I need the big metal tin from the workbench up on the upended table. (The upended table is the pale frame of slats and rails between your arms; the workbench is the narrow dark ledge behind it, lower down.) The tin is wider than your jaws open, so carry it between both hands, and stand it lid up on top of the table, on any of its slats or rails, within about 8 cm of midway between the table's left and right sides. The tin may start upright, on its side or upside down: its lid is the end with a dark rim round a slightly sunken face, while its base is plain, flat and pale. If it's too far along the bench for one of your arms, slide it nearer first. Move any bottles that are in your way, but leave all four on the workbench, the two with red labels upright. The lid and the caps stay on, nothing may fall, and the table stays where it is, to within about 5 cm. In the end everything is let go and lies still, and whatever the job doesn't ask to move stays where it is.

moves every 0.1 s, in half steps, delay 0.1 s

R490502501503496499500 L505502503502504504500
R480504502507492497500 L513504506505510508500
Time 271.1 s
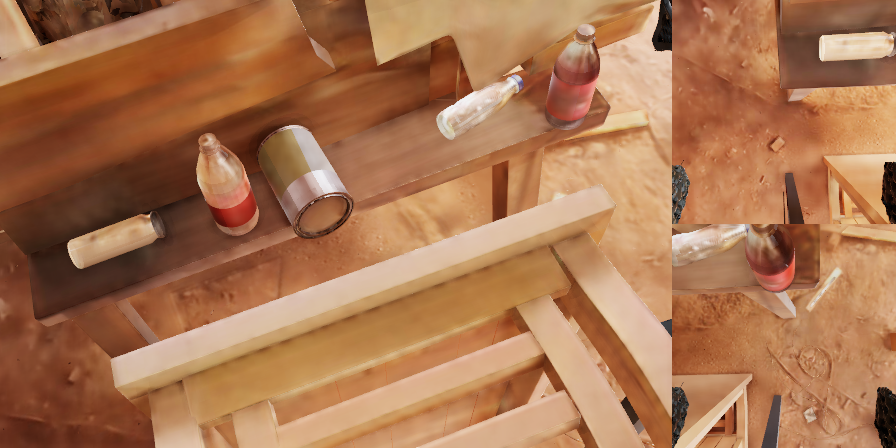C555 R598646414484588544595503530094 L366646345486587546595500530094

R454510502518480495500 L529510514513522517500
R435508506530470493500 L543508522521534527500
R416502508546460491500 L554504530530544538500
R407494516556456491500 L555498540537550543500
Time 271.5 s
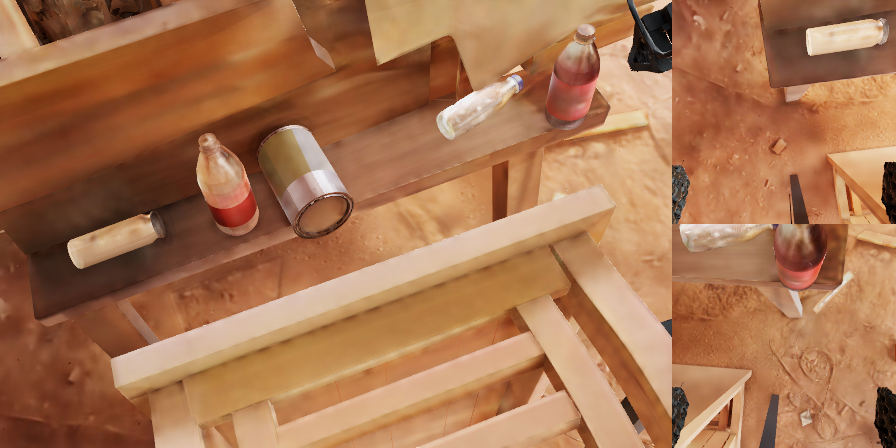C555 R591651413480588542592501540094 L371650346488587548598502522094

R398492525561452489500 L553498548541552547500
R396490533564450489500 L551496554543552548500
R395486538566452490500 L552494557544554550500
R394482537567452491500 L553490558546554551500
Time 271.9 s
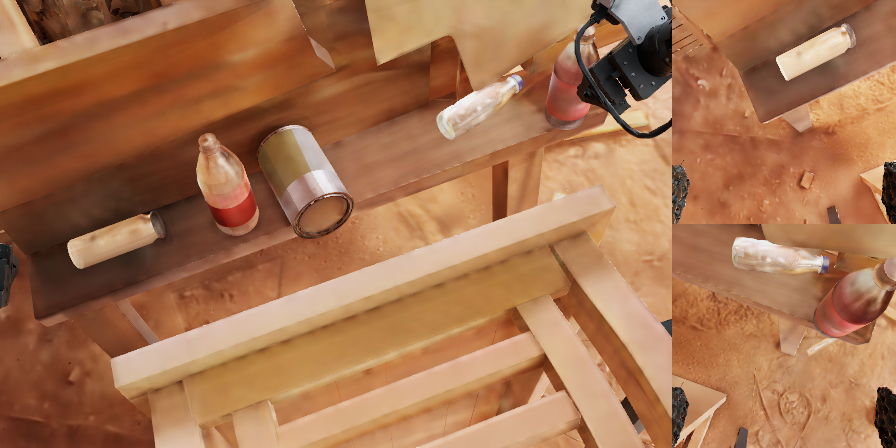C555 R572658411470580553574485565094 L384656349490576564598520491094

R392476536568450494500 L555486559549554550500
R389474533569450496500 L558482558550554548500
R387470532570448497500 L559480556550554548500
R382470529569448499500 L562478556551554547500
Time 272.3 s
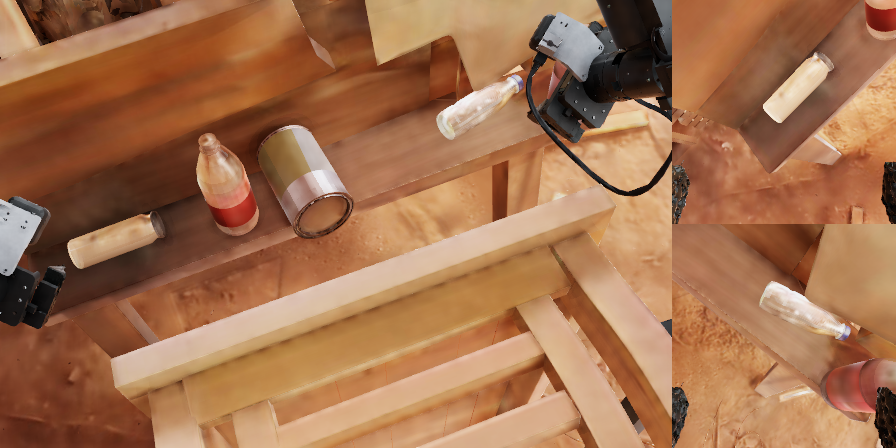C555 R557663412460571558554467577094 L394662354496565576587539470094

R379472530568446498500 L565476554551554547500
R377478529566446497500 L568476553552556545500
R379488523566444497500 L573478553552556545500
R381492516565442499500 L579480555553558543500
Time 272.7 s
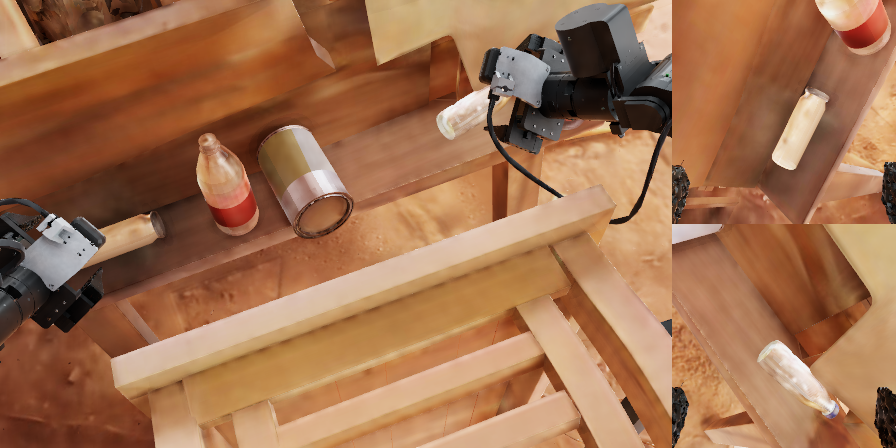C555 R541667414446558561530445578094 L403667360507553584566561456094

R386504508564438500500 L592496561551560539500
R391512504563434502500 L597510567548558536500
R394520499564432503500 L603524573547556535500
R396522496564430503500 L606524575549554531500
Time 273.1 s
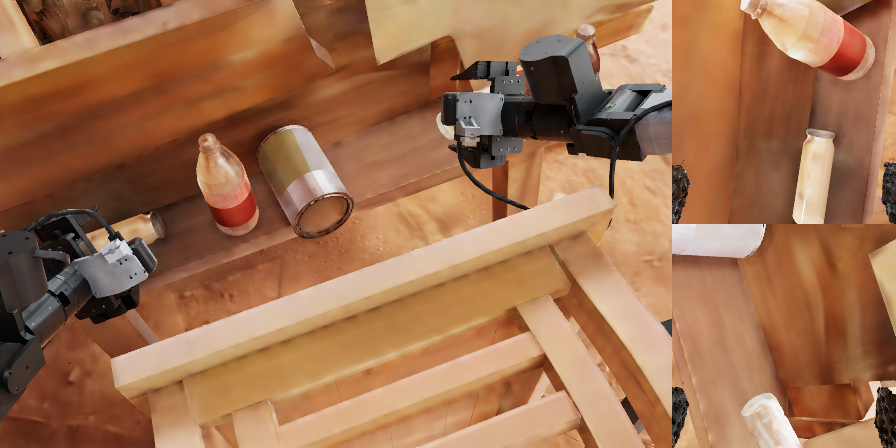C555 R525679416432549555501426567094 L416676368523544587535579450094

R398522492566430504500 L609522579551552528500
R399520490566430504500 L607518578553552524500
R403522488565430506500 L608516576554552523500
R405524489563430505500 L608514576554552523500
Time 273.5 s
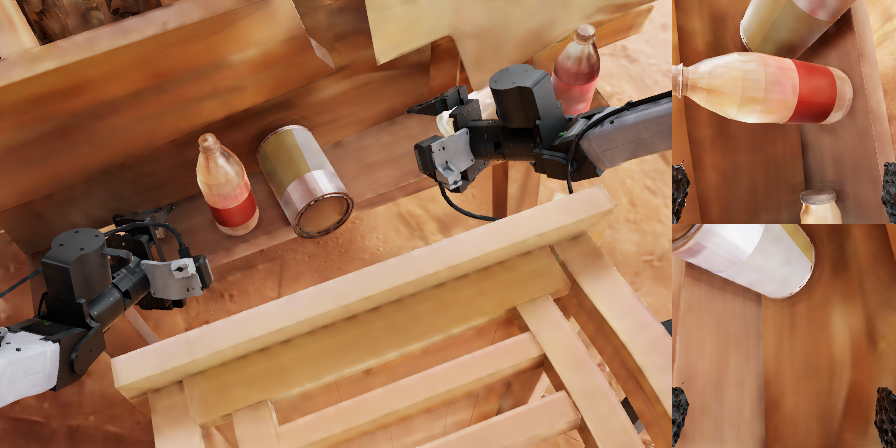C555 R513693416420544540477415547094 L431693379537542583509587452094

R403518493565430506500 L613506579557554522500
R398508497566428509500 L616498586558554520500
R399506495563434509500 L614498582555552518500
R404514494557440508500 L608506573548548518500
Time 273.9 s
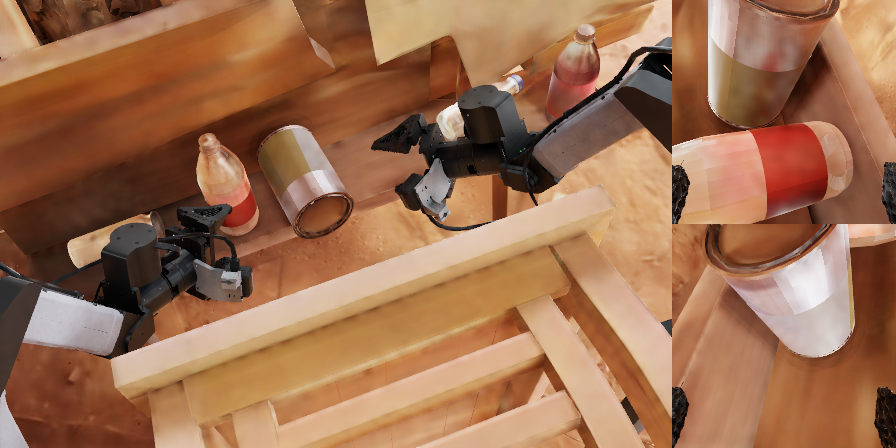C555 R500705415412541522462409517094 L445707390551538577487592464094

R417512492542454508500 L592504561539538513500
R424510489532464509500 L578504549531528508500
R438498486522474510500 L558496532522520502500
R448490488517480511500 L544490523516514501500
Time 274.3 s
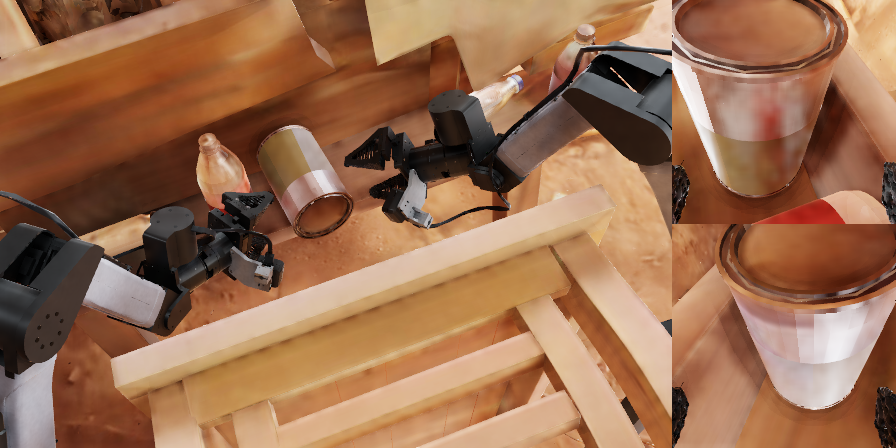C555 R490712416409540512460409495094 L456712400560532573475594479094

R465484492512486510500 L530484512513512499500
R474480496508490510500 L523482508511510498500
R478480493508490510500 L519488503509508496500
R478480493506490509500 L519490500508508498500
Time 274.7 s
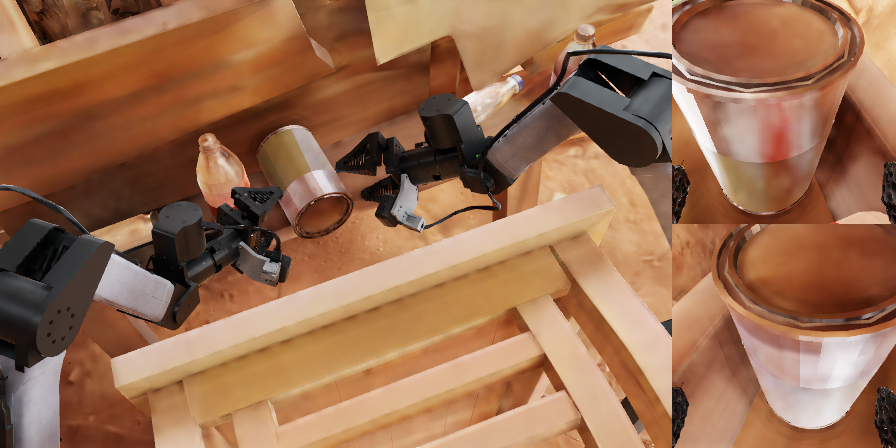C555 R488713415409539510460409491094 L459712402561531573474595482094

R478480493506490509500 L519490500509508496500
R478480493506490509500 L519488500508508495500
R480480494506492509500 L519488500508508495500
R478480493506492509500 L519488500507508497500
R480480494506492509500 L519488500507508497500
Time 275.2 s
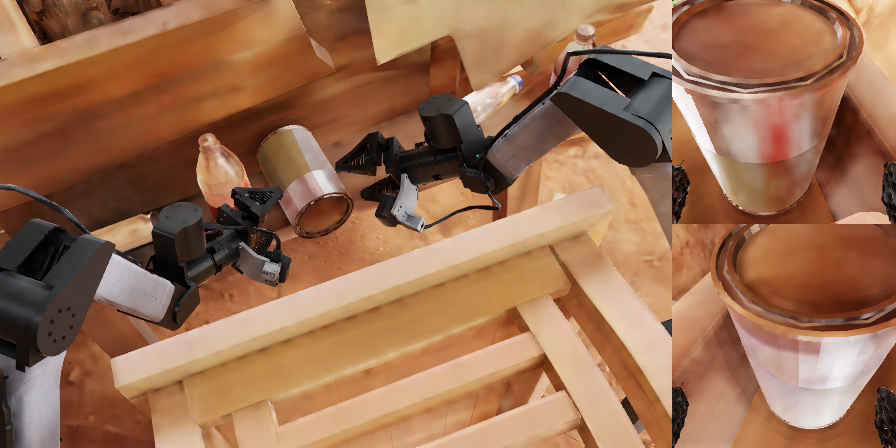C555 R488713415408539510460409490094 L459712402561531573474595482094

R480480494506492509500 L519490500507508497500
R480482494506492509500 L519488500507508497500
R480480494506492509500 L519488500507508497500
R480480494506492509500 L519490500507508497500
R480480494506492509500 L519490500507508497500
R480480494506492509500 L519488500507508497500
R480480494506492509500 L519488500507508497500
R482484495505492508500 L519488500507508497500
R489490495503494507500 L519488500507508497500
R495498497 L519488500507508497500
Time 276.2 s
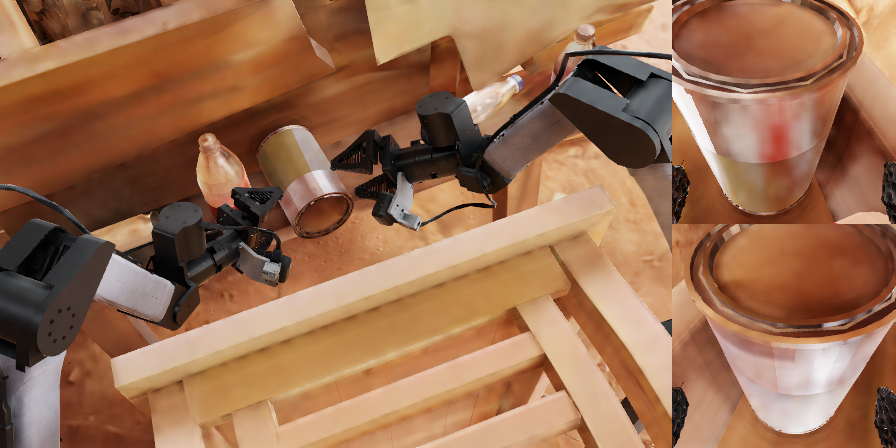C555 R485711415407536509463408487094 L459712402561530573474595483094

L516490501507508497500
L511492502507506497500
L506496502
L503496502
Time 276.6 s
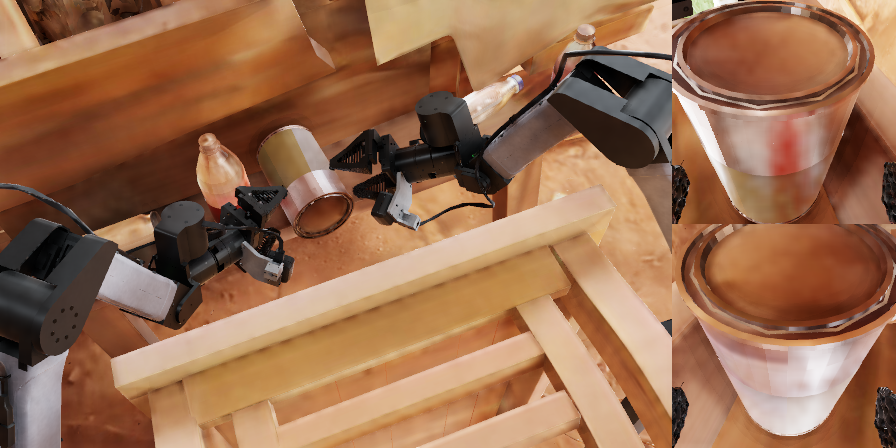C555 R485710415407535508465407486094 L461711402563529572474595485094

L502496501
L502496501
L502496501
L502496501
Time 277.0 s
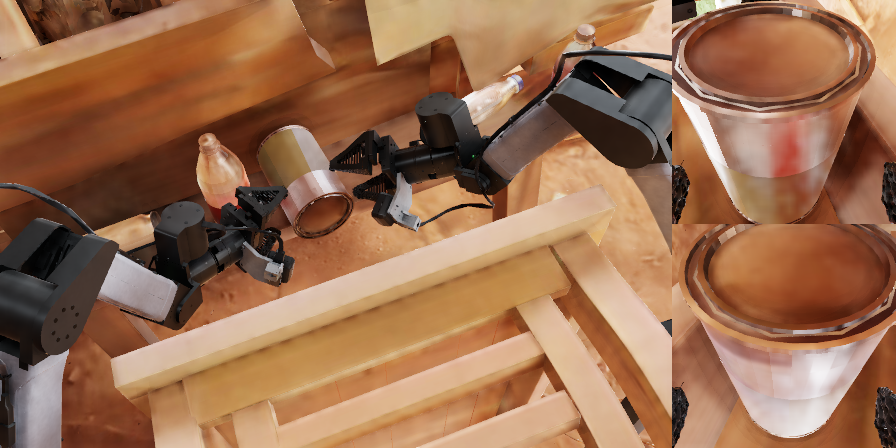C555 R485710414407535508465407487094 L461711402564528572474596486094

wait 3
R493506500499500497500 L506504506499500502500
R488514500499502494500 L510514511496498502500
R475516498497500493500 L518514516
R469518500497502493500 L523516519496496502500
R467522503495504492500 L522520526493496503500
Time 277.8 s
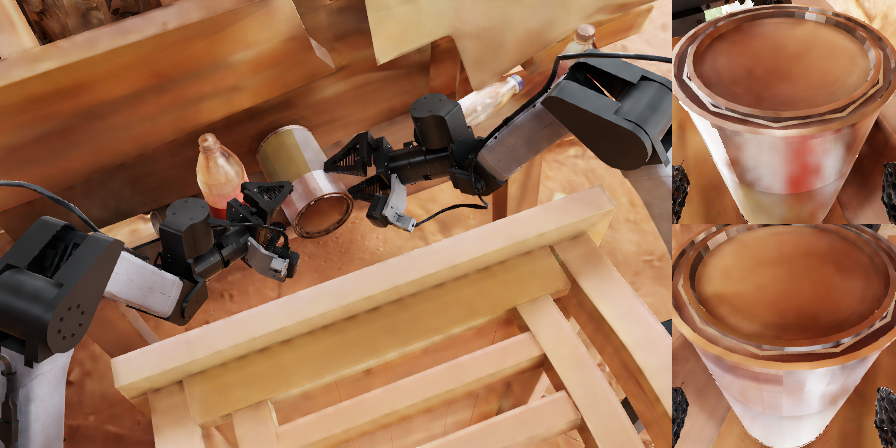C555 R483710414406534507465407486094 L463710403565526572475596488094

R470528507494506491500 L517526530491492504500
R477530509492508490500 L507530526491492504500
R481524507494508491500 L506524520491492504500
R487520499493506493500 L507514512492494502500
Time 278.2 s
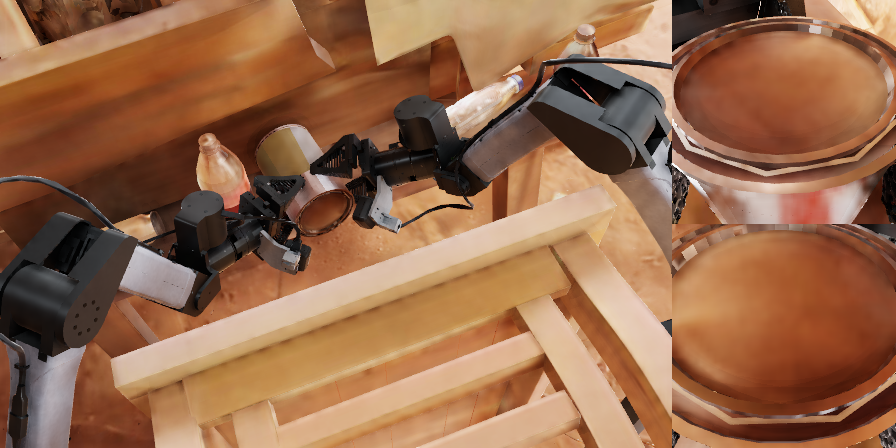C555 R477712414406533506466407484094 L467712407565526571474596489094

R490518494493504493500 L507508507493496500500
R488514485494500494500 L512506503
R486512481493498496500 L516502501496500500500
R481506471494494498500 L527494496498504496500
R474500459494490498500 L536488492500508496500
R468494449494486501500 L545480489502512494500
R462488438495482504500 L556472483504516490500
R463488439495482504500 L556472483504516490500
R463488439495482504500 L555472485503516492500
R463488439495482504500 L555474485503516492500
R463488439495482504500 L555472485504516490500
R463488439495482504500 L555474485504516490500
R463488439495482504500 L555472485503516492500
R463488439495482504500 L555472485503516492500
R463488439495482504500 L555474485504516490500
R458454440500482512491 L557436489513516487492
R451422443506480520491 L559400493525516483492
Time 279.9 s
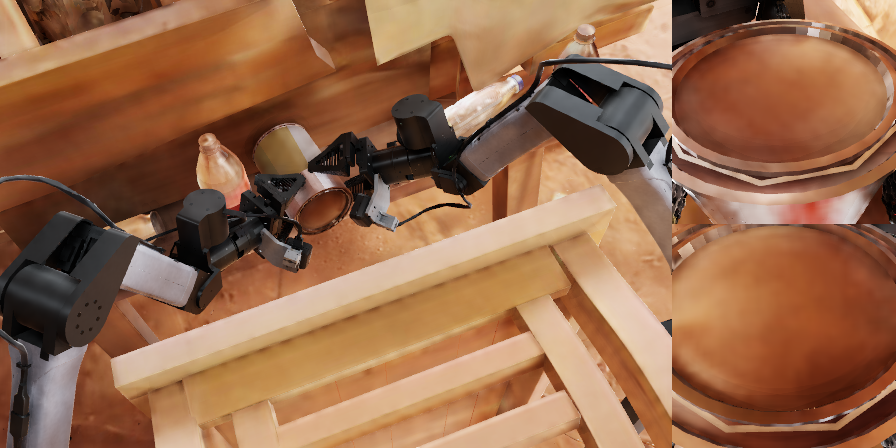C555 R476712415406534507466407485094 L467712408565526572474596488094

R453396439510480525492 L560374488530516479493
R454368435511480531490 L562346485536516478490
R458354428511480531490 L561334475536516478490
R465342421511480528490 L561320468533516478490
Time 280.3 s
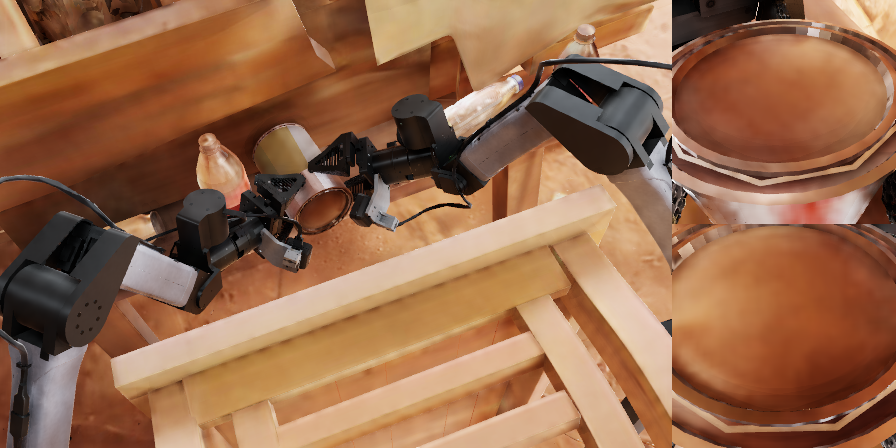C555 R476712415406534507466407485094 L467712408565526572474596488094

R468326416511480528490 L564304460534516477490
R472316413512480529490 L565296458534516477490
R470330417512480529490 L562310462536516478490
R471346420512480529490 L562326466534516477490
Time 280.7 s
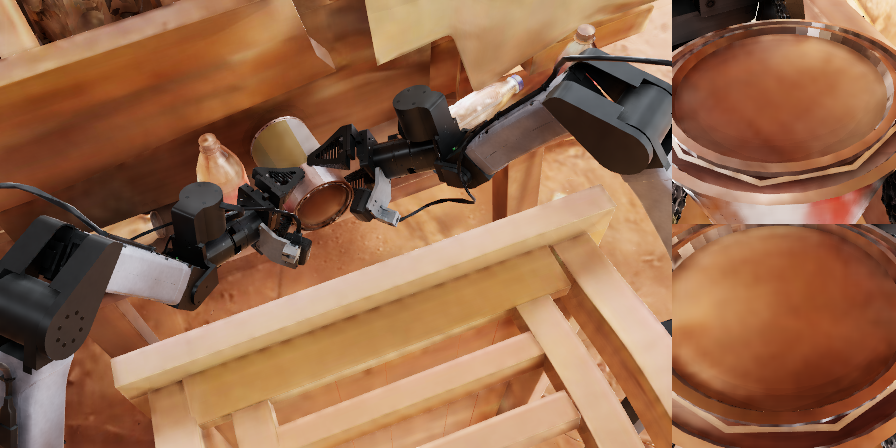C555 R477704413406533506466407485094 L468705406564527572474596487094

R467364425512480529490 L560344469534518477490
R468372427511480528490 L560352472534518477490
R465376428511480528490 L558356473534518477490
R465376428512480529490 L558356473534518477490
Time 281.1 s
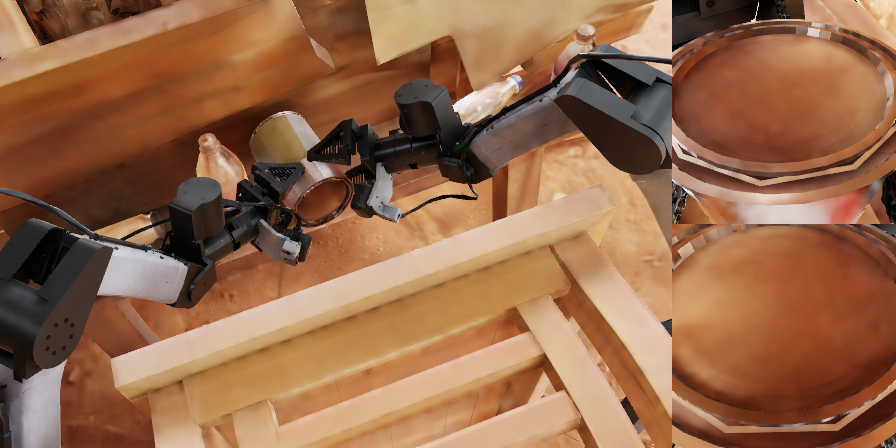C555 R477701412406533506466407485094 L468702405564527572474596487094

R465376428512480529490 L558356473534518477490
R465376428512480529490 L558356473536518478490
R465376428512480529490 L558356473536518478490
R465376428512480529490 L558356473536518478490
R467368425511480528490 L558348468534518477490
R469360419509480527490 L559340464532518475490
R476340407506482528490 L563316450529518473490
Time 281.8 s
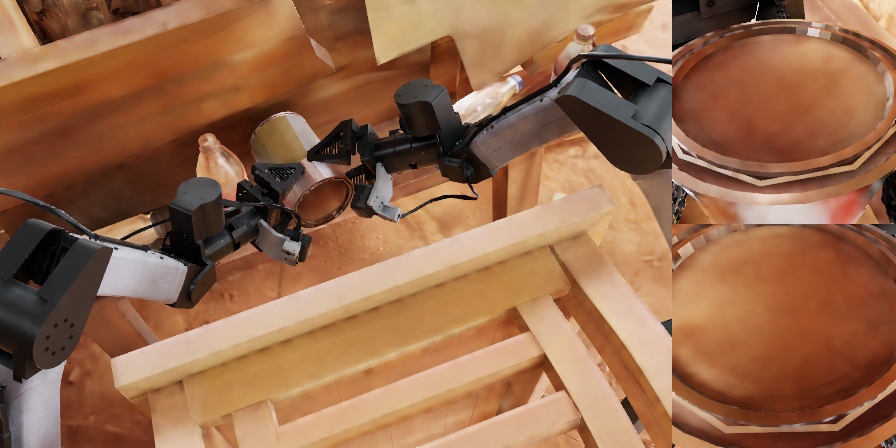C555 R477701412406534506466407486094 L468701405564527572475596487094

R485322398503482525490 L566296440526518474490
R488292388500482526490 L570264431524518470490
R490270385497482527490 L571242426523518467490
R491256383496482526490 L570230424520520465490
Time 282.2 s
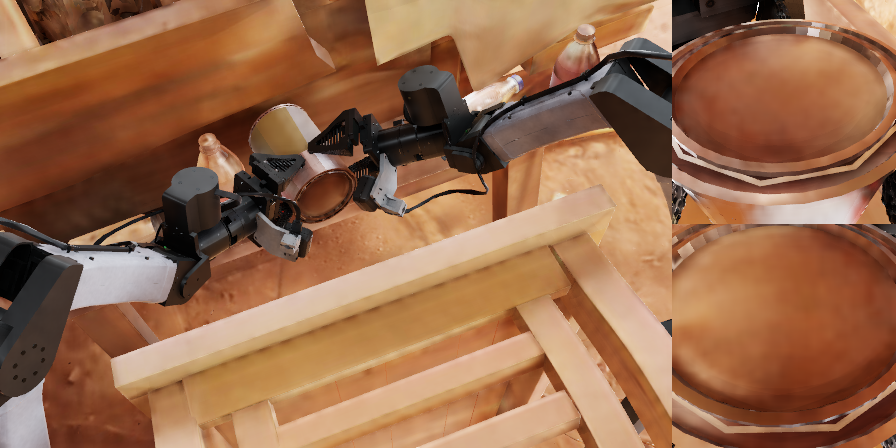C555 R479690407407535506465407488094 L470690400565528571476596484094

R493246384491482525490 L568222423516522463490
R495244388489482524490 L566218426515522462490
R498242387488480526490 L566216423515522462490
R505250377488480526490 L567226410513520461490
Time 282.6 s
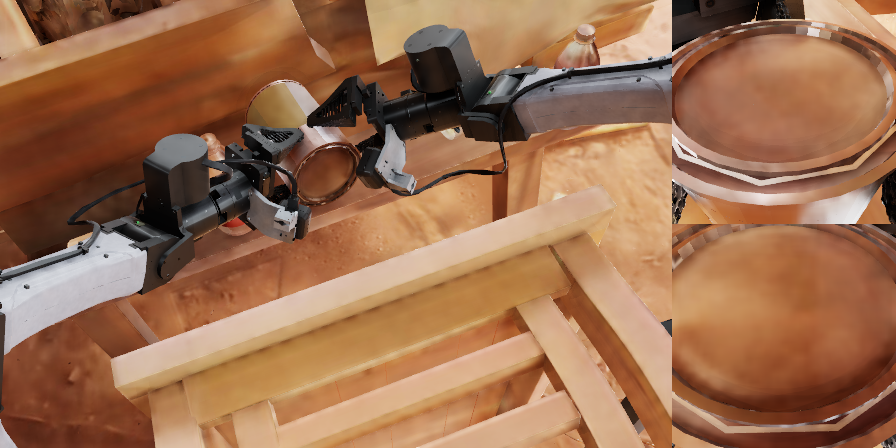C555 R482669400408538504462408495094 L473669393566531568478595478094

R510260369487480525490 L568236401511520460490
R516272359487482527490 L571246389511520460490
R522280353487482527490 L572254383511520460490
R528288352487484527490 L572262380510520459490
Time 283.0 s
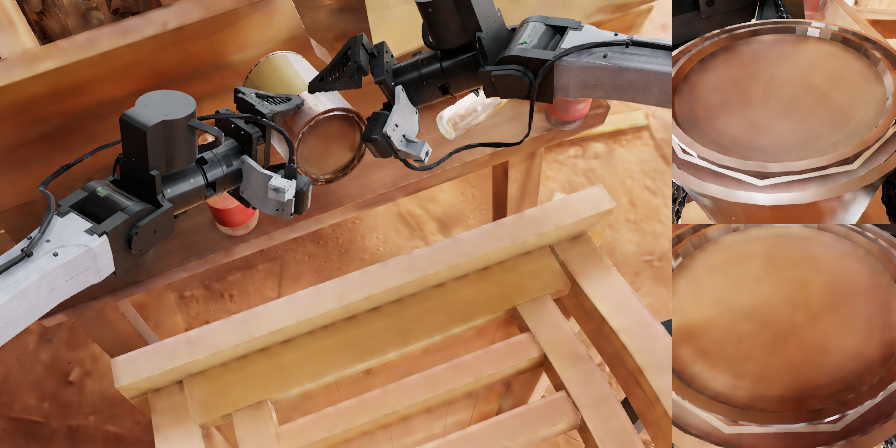C555 R485648391409541502459409502094 L477647384568534566481594471094

R529292355487484527490 L567268379511518457490
R528298359487484527490 L566280385508516458490
R528306363486486529490 L565292390505514458490
R529318365484488528490 L569310392502514459490
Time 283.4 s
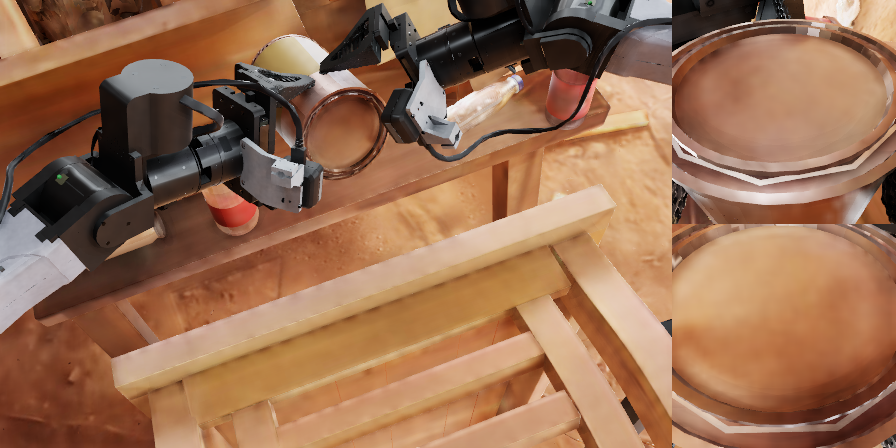C555 R491628377410544500457410508094 L482628371569536563483592466094

R533330367483488527490 L571330396501512458490
R538350365481490526490 L576350392497512456490
R538368365478492527490 L574368388496510455490
R539384361476496527490 L572386383493506455490
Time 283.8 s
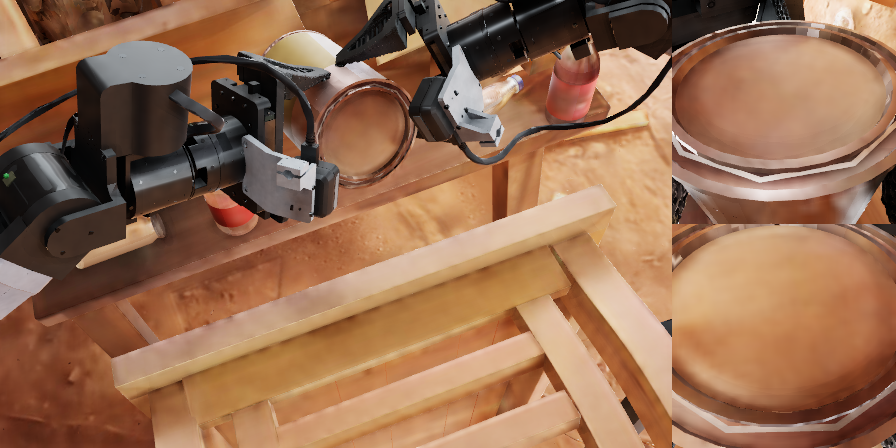C555 R497614361411546497454412513094 L488613354571538559486590460094

R538392363473498528490 L570394379490504456490
R531404366469500526490 L568404382487502454490
R523414375464504522490 L565410390482500453490
R513430383457508515490 L559420400476498452504
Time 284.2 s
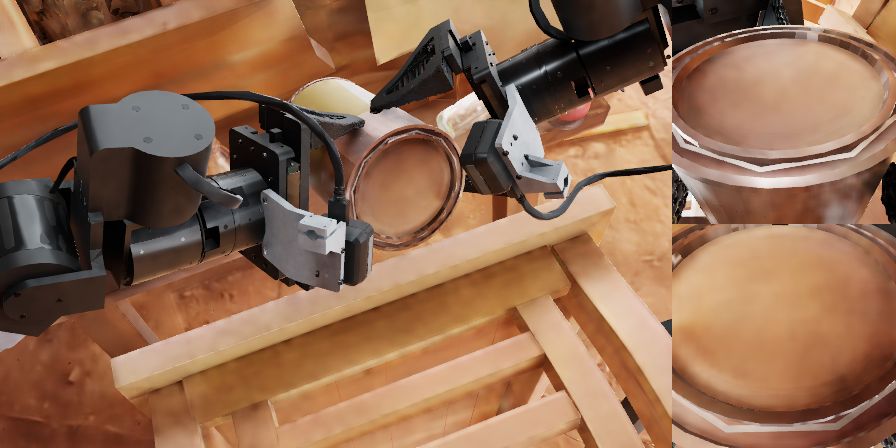C555 R505608339413548491451415521094 L496607332575539553489587451094

R507442388452512512490 L556426405469496452500
R499450397445516508490 L548436414463494450500
R495458404439518506490 L544444424456492450500
R487462423435520501490 L534446443452494448500
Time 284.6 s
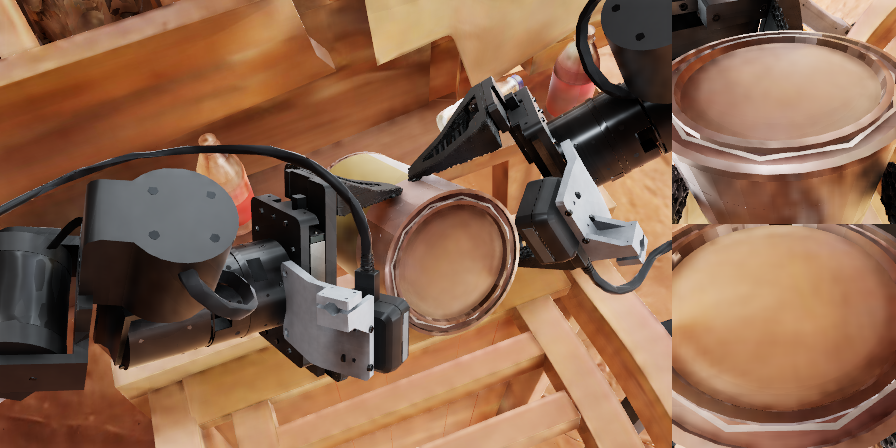C555 R512607319416551482446424535094 L503605313581540543495578437093

R483466437432522499490 L528446456448494448500
R479468458428522497490 L519446474444496446500
R479472470425522495490 L514446483441498444500
R476478478424520492490 L510448492439500440500
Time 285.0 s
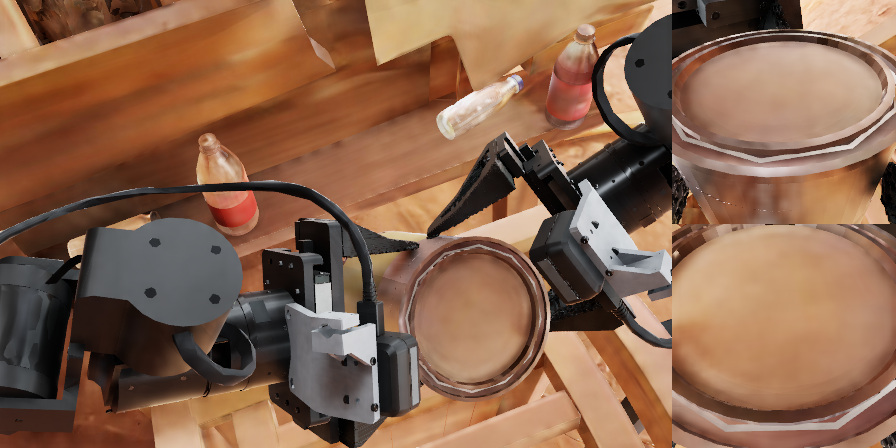C555 R515608307422555471439442555094 L506606302586541530500559419093

R476478485424520492490 L506446502439500440500
R472478496425518495490 L504442512438502437500
R469474504423518498490 L503434518439502432500
R467474507427518503490 L503432521446500432500
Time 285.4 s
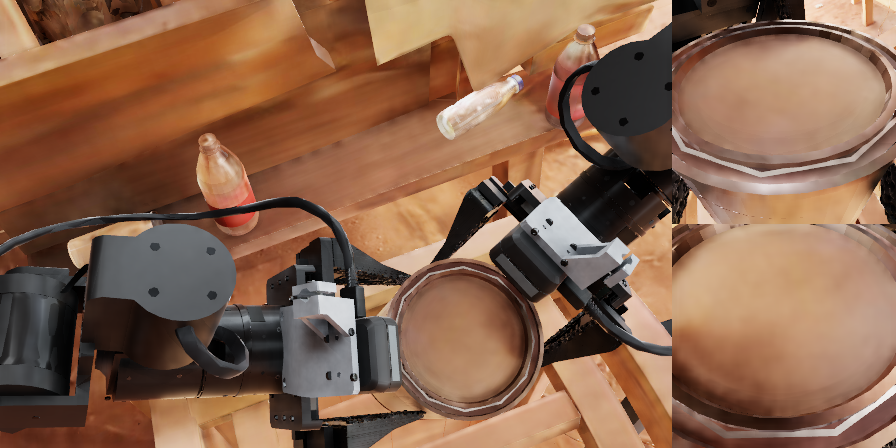C555 R516616303430559460436472571094 L505613299590541516503531405093

R464474508434518507490 L500428522450500433500
R463470510446518513490 L502424523465496435500
R461468516458518521490 L501420524477494440500
R460466517471518527490 L500416526489490443500
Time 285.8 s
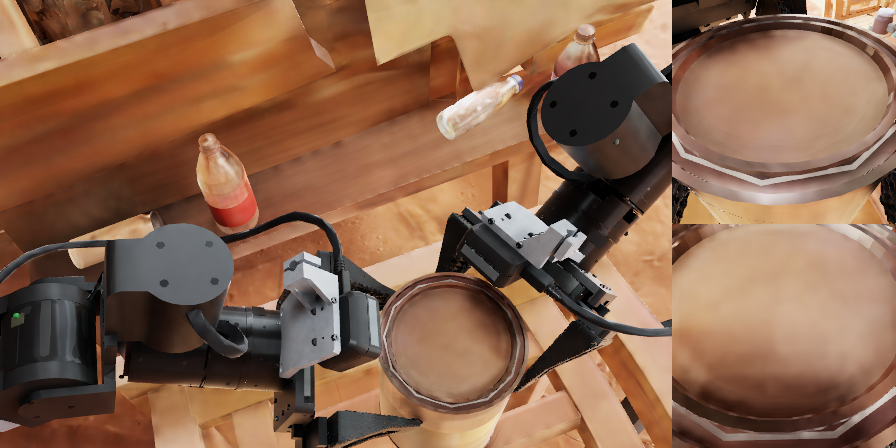C555 R516624302436557448437500577094 L505621299593536504502506400093

R458466521479518529490 L501414529496488447500
R458464521485518531490 L501412529502486449500
R457470520487518527490 L499420528503486454500
R457484520492518521490 L501436529502486463500
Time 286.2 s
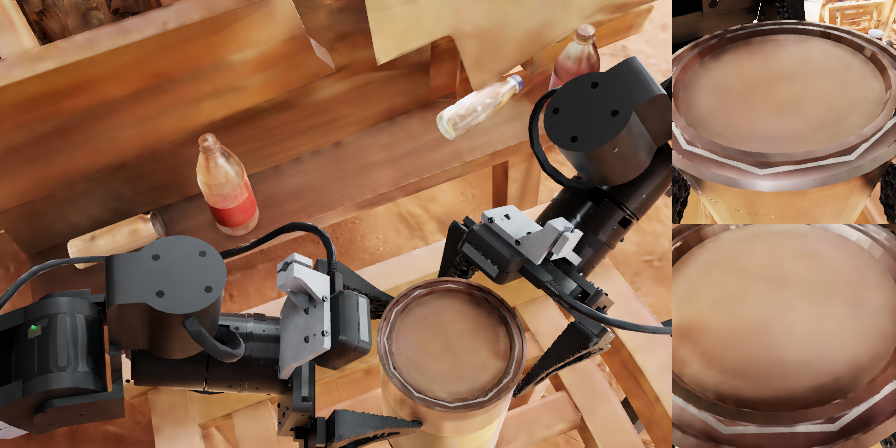C555 R517625302435552445437504578093 L505622299595530502502500400092

R457498523494518513490 L502454530499486471500
R459510524497520508490 L504468531498486480500
R461522525499520502490 L504482531498484485500
R461532527501520498490 L504496531496484491500
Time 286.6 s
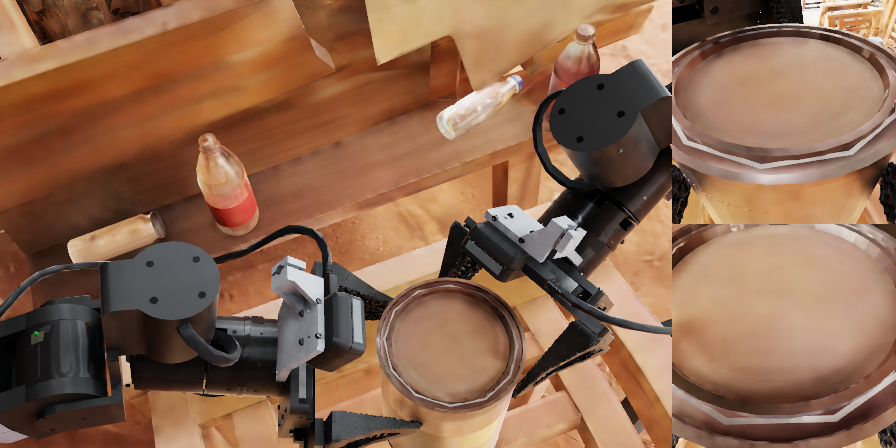C555 R516626302433549444437504578093 L505623299596527502502501400092

R463544529504520493490 L504510531495484497500
R464544527504520493490 L506508532495484497500
R464542527504520493490 L506508532495484497500
R463542529504520493490 L506508532495484497500
R464542527504520493490 L506508532495484497500
R463542529504520493490 L506508532495484497500
R463542529504520493490 L504508531495484497500
R464542527504520493490 L504508531495484497500
R464542527504520493490 L506508532495484497500
R469534523503516495506 L504506527497488498507
R477528518503514495500 L503506521497490498500
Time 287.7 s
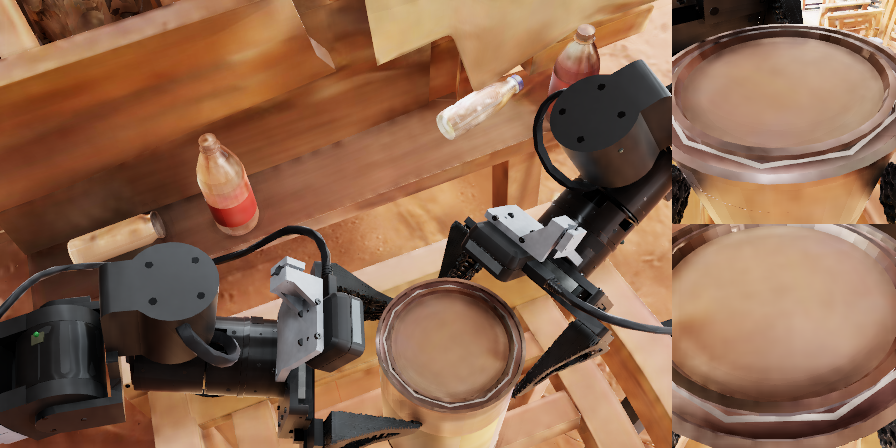C555 R516626302433549444437504578093 L505623299596527502502501400092

R488514511502508497514 L500502512498494499514
R500502504500502500500 L498500503500498500500
R506498509 L491498504
R512492515 L482496505
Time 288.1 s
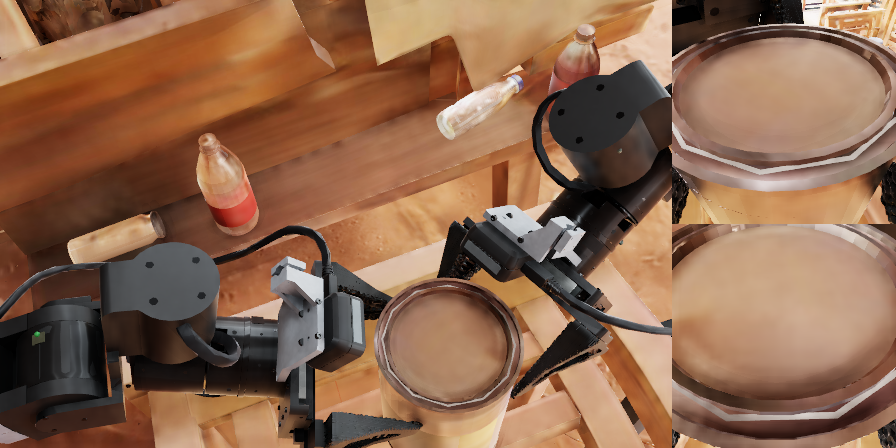C555 R516626302433549444438504578094 L505623299596527502502501400094

R524480525 L463486505
R538466534 L447478504
R555448547 L422464500
R572436555 L402448497
